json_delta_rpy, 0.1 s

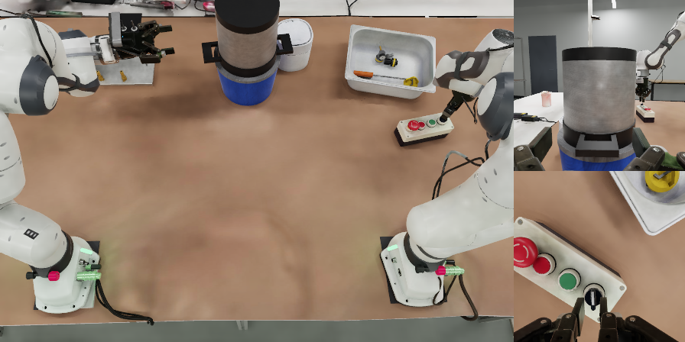R 450 -691 115, -1 -1 -100, 74 -67 0, 21. L 623 203 275, 14 -99 3, -99 -14 0, 88. Camera -288 -23 1250, 42 -2 -91, -2 -100 2

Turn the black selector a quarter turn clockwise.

{"right": {"position": {"x": 0.3, "y": 0.3, "z": -5.5}, "grip": 0.25}}
